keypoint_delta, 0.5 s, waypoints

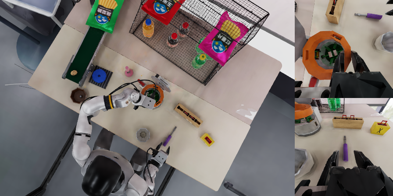R 94 1215 -138, 47 51 72, 83 0 -55, 37. L 7 1178 76, 51 83 -22, -40 0 -92, 16. Camera 1268, 0 100 9, 100 0 0

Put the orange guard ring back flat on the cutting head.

R500500500496500502504500497 L499513498506499514493499484
